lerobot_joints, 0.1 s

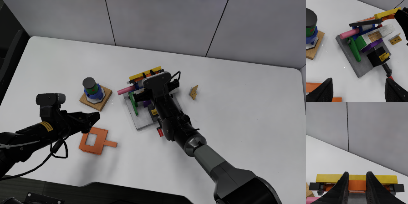R joints 41 114 -71 21 -20 -18, 460 29 208, 81 50 -32, 52 -85 -1, 18. L joints -17 62 -39 -27 26 -4, 287 177 233, 62 -39 -68, -4 -89 46, 60. Camera 101 -46 870, 38 6 -92, 16 -99 0
{"right_j1.pos": 40.7, "right_j2.pos": 114.0, "right_j3.pos": -71.2, "right_j4.pos": 20.8, "right_j5.pos": -20.1, "right_j6.pos": -17.9, "right_grip.pos": 18, "left_j1.pos": -17.4, "left_j2.pos": 62.1, "left_j3.pos": -39.2, "left_j4.pos": -26.5, "left_j5.pos": 26.2, "left_j6.pos": -3.9, "left_grip.pos": 60}

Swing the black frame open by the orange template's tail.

{"right_j1.pos": 40.4, "right_j2.pos": 116.4, "right_j3.pos": -75.7, "right_j4.pos": 21.1, "right_j5.pos": -19.4, "right_j6.pos": -18.8, "right_grip.pos": 15, "left_j1.pos": -17.4, "left_j2.pos": 62.1, "left_j3.pos": -39.2, "left_j4.pos": -26.5, "left_j5.pos": 26.2, "left_j6.pos": -3.9, "left_grip.pos": 60}
